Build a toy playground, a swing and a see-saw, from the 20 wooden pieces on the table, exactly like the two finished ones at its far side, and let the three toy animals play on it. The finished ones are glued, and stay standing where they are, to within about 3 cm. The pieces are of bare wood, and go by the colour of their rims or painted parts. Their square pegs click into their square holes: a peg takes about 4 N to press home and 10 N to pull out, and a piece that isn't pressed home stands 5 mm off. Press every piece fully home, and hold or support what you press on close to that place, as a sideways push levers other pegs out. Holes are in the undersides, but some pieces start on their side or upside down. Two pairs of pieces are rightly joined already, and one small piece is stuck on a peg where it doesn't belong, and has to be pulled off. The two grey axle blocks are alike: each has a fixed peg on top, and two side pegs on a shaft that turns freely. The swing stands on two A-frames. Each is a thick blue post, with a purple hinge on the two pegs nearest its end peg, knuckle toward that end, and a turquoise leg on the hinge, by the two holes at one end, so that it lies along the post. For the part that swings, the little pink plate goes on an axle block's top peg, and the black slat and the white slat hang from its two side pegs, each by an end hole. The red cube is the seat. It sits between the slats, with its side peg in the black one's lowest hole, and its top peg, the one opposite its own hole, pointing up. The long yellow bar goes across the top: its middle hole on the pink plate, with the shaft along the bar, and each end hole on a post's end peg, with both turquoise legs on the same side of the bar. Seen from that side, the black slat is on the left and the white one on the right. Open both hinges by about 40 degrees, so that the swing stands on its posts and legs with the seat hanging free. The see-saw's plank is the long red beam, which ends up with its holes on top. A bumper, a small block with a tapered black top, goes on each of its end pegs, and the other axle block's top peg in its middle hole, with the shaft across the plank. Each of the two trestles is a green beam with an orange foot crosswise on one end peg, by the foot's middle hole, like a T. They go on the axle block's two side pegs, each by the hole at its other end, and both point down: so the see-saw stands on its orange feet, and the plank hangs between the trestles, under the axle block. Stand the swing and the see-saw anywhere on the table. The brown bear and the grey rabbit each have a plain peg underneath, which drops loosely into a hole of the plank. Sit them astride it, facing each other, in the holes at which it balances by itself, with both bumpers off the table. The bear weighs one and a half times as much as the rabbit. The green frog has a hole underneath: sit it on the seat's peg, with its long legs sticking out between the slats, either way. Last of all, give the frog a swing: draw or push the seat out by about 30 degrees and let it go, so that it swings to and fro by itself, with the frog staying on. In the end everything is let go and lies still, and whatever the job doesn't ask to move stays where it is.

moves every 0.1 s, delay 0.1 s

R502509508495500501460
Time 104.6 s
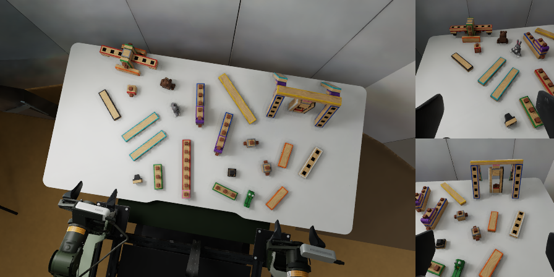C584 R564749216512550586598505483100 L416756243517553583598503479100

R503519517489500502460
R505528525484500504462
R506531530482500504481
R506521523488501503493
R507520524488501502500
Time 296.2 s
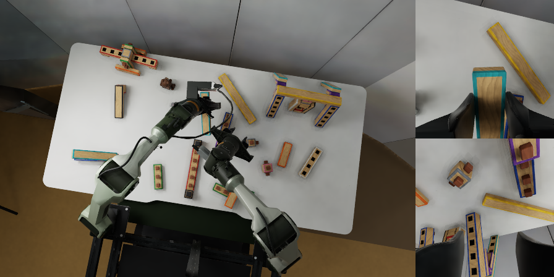C584 R523787284532584543418503557046 L496795317531587538595469492031

R465506510499477485500
R463506509499477485500
R462506508500477485500
R476505504500484489500
R479504503500486490500
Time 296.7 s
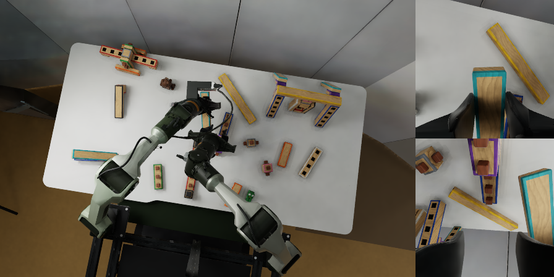C584 R508789288530580552406515531046 L496794317532587538595469492031

R480504503500488490500
R478504504500487490500
R484504502500490492500
R491507504500493493500
R496509506500495494500
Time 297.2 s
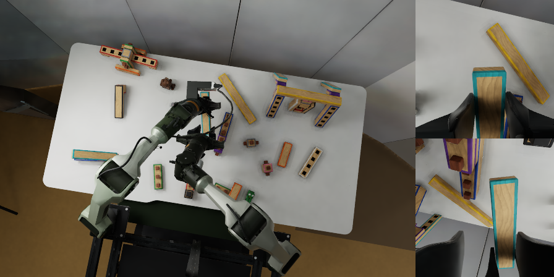C584 R499790289528577557404523515046 L496794317532587538595469492031

R498510508500496495500
R498509507500496495500
R498508507501496496500
R498508507501496497500
R497508507501496497500
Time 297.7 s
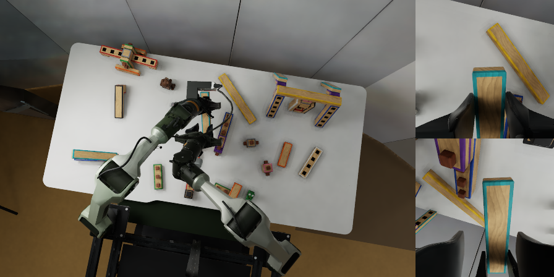C584 R498793291529576559405528511046 L496794317532587538595469492031

R497508507500497497500
R499506506500498498500
R500503504
R502502502
R502502502
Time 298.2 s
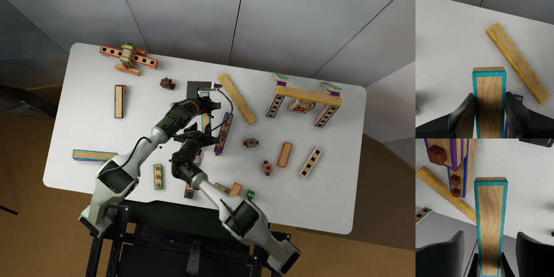C584 R496795293528575559405528509046 L496794317532587538595469492031

R502502502
R502502502
R502502501
R501502501
R501502501
R501502500
hold
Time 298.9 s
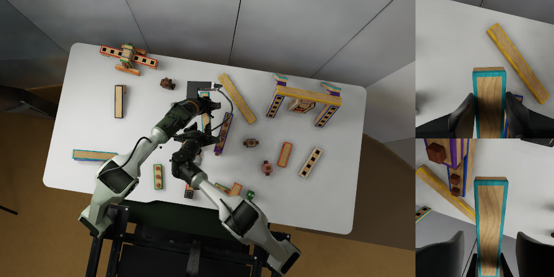C584 R496796293528575560405529508046 L496794317532587538595469492031

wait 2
R502504504
R503509508
R503508507
R502508508
R502507508
R501506508501500500500
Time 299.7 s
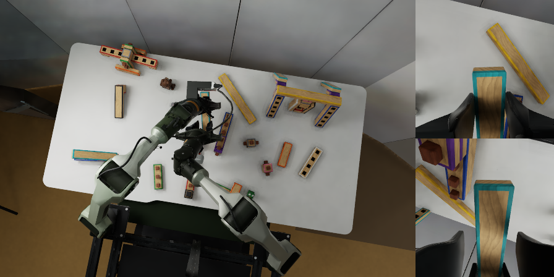C584 R498799295529575559405530508046 L496794317532587538595469492031

R501504506
R501503506
R500504506
R501505507
R501505507
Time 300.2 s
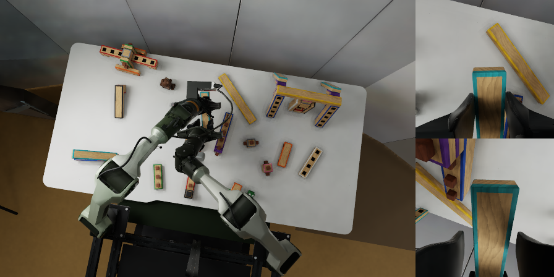C584 R499801297529575559405531507046 L496794317532587538595469492031

R501503505
R500501503
R499499502
R499499501
R499499501
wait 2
R499499501501500501460
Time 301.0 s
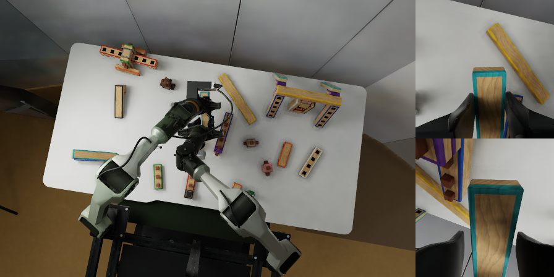C584 R499803299529575560405531507046 L496794317532587538595469492031

R499499500501500500460
R500500500501500500467
R500500500500500500469
R500500500500500500469
R500500499500500500469
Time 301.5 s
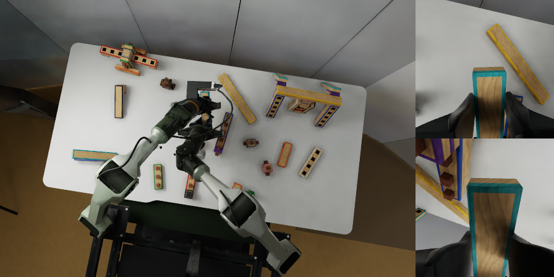C584 R499803299529575560405530508031 L496794318532587539595469492031

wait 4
L500501500499500500519
L500501500499500500519
L500501500500500501516
hold
hold
hold
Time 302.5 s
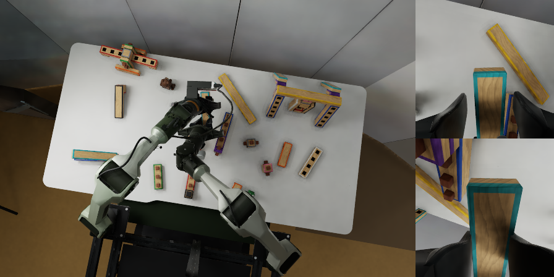C584 R499803299529575560405530508031 L496794318532587539595469492049

hold
hold
hold
L496492495
L492482490
L489471488500499499500
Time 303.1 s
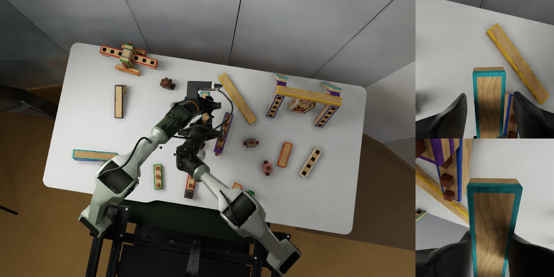C584 R499803299529575560405530508031 L496793317531587539595469492049

L488467489501498499500
L489470491
L490477492501498500500
L492485493
R500495500501498499490 L494492497500498500500
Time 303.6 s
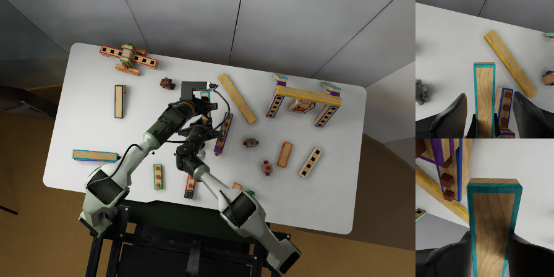C584 R499803299529575560405530508031 L493780314532585541595468494049

R500492499502497499490 L496496500500498499500
R500489499503497498490 L497498502501498499500
R499487500503497499490 L497497503
R497486500503496499490 L498497504502498499500
R497486499503496499490 L498496505502498499500
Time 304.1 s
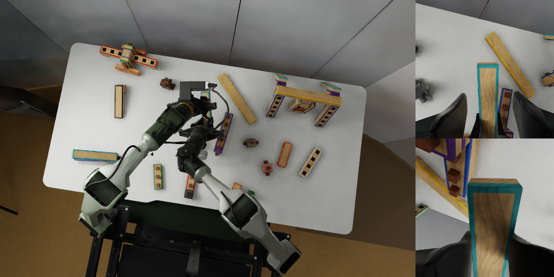C584 R501801299529573562406533506031 L492779314531585542595468495049

R496487498503496499490 L499496506502498498500
R496491499502498500490 L500496505502499498500
R496494499 L500496504
R496496499 L500496504
R496496499 L500496504
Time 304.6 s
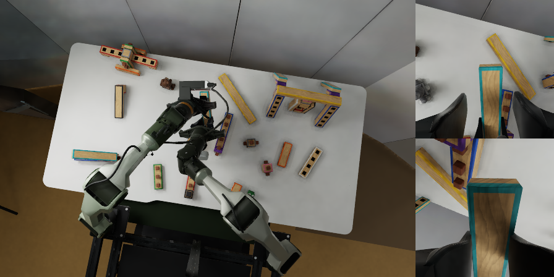C584 R501798299528571564406534504031 L492779315531585543595468496049

R496496499 L500497503
R496496500 L500498501
R497496500
R498497500
R499498501
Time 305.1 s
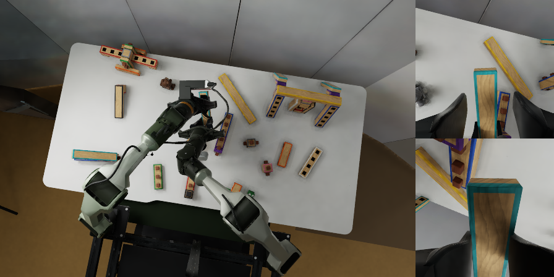C584 R500798298528571565406534504031 L493778315532584544594466496049

hold
hold
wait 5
L501505504
L503511507
L503511507
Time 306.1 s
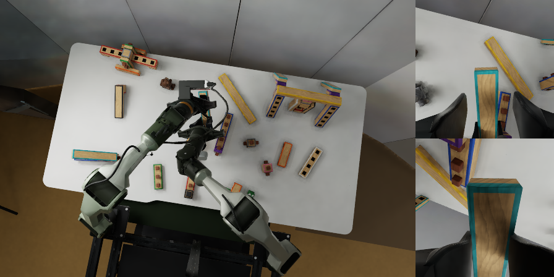C584 R499797299528571565406533504031 L492779316532584544594466496049

L504514507
L505512507
L506511508
L505507507
L505506506500499499500
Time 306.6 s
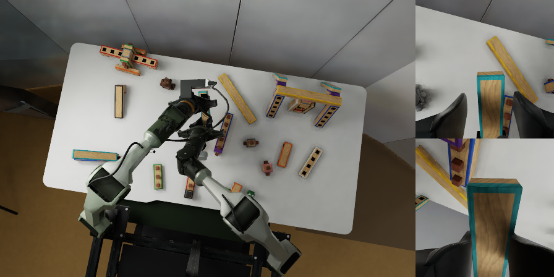C584 R499797299528571565406533504031 L493783317531584544594467497049

L504507506
L505508507
L505509507
L505507506
L504504505
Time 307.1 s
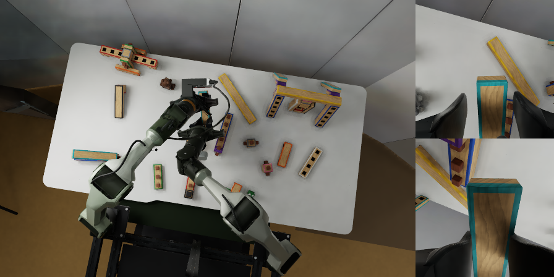C584 R499797299528571565406533504031 L494786319531584544594466497049

L503502504
L503501504
L502501503
L501501502
L501501501
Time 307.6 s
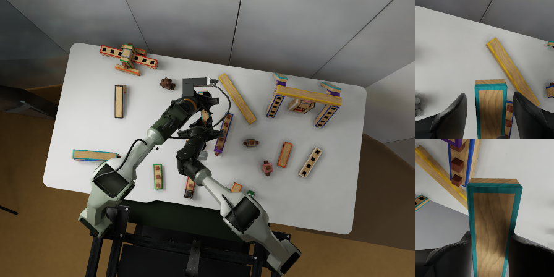C584 R499797299528571565406533504031 L495787320532584544594466497049

hold
L501501501500500500460
L500500500500500500460
L500500500500500500465
L500500500500500500470
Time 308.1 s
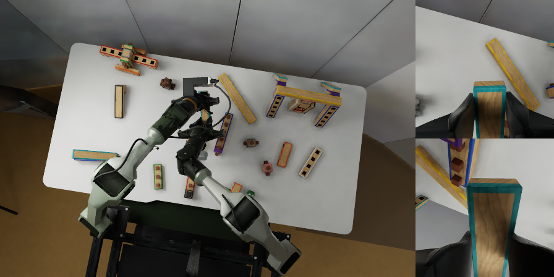C584 R499797299527571565406533504031 L495787320532584544594466497031

L500500500500500500470
L500500500500500500470
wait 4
R500500500500500500516
R500500499500500500516
R500500499500500500514
hold
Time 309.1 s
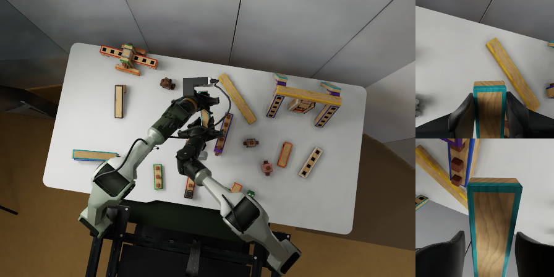C584 R499797299527571565406533504045 L495787320532584544594466497031

hold
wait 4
R497490490
R494481481
R507477477499506504500
R521479476498513508500
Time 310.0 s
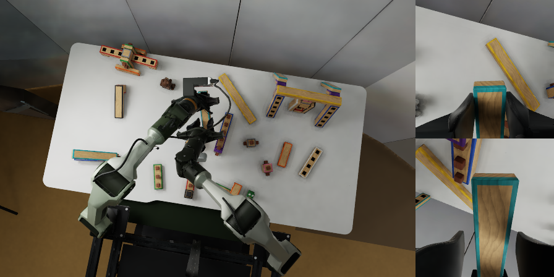C584 R498792295527570566405532504045 L495787320532584544594466497031

R522489483497513506500
R530495488497516507500 L493506495497500502490
R538499491497519509500 L487512490495499503490
R532501493498515507500 L488512490495499503490
R533500493498517509500 L483517483493499505490
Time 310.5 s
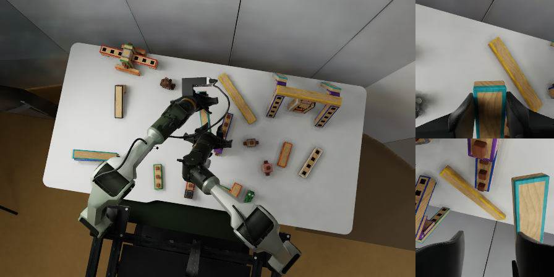C584 R508787291531574559405523521045 L493789320530585543594467498031

R536499491499518510500 L479520478491499506490
R539499488499521512500 L473524473488498507490
R541499488499523513500 L471527470487497508490
R538499487500524514500 L470527469487498508490
R536499486500524514500 L471526468487498508490
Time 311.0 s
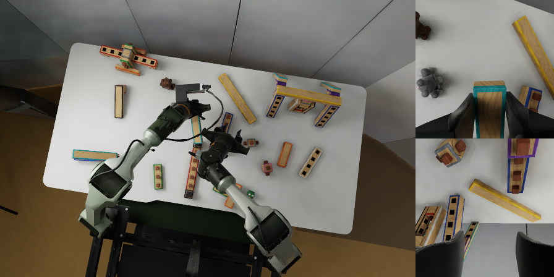C584 R523785287535579551412511545045 L485797312523591534597474504031

R534498485501523514500 L471525468486498508490
R533498485501523514500 L471525467486498508490
R531499484501523513500 L471524466486498508490
R529499484502523514500 L471524465486498508490
R527499484502523514500 L471524464486498508490
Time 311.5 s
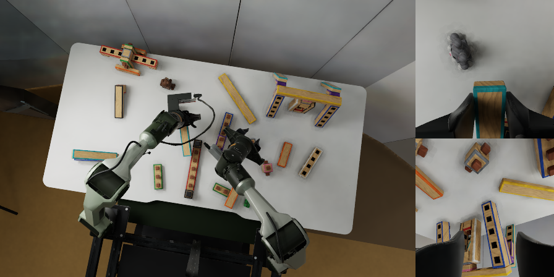C584 R539783281537584540433495574045 L473807301512598519598486511031

R526499484503523514500 L471523464486498508490
R524499484503523514500 L472524464486498508490
R523498484503523514500 L473525465487498507490
R521498484504523514500 L480527471489499506490
R520498484504523513500 L485530477491500505490
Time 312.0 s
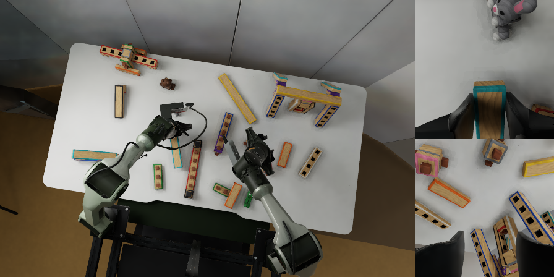C584 R550781274536587533459483590045 L464815291504600507599495516031

R518498484505523513500 L491522484494500503490
R517498484505523513500 L494514489496500502490
R516498484505523514500 L496506492
R516498484505523514500 L497505493
R514498485506523513500 L497505493
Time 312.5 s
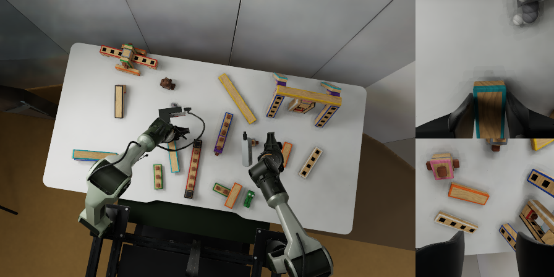C584 R559779267532591527496473596045 L462820288501600502599498516031

R513498485506523513500 L497504493
R512497486506523513500 L497504493
R512497486506523513500 L497503494
R510497486507524513500 L498502496
R509497486507524513500 L499501498
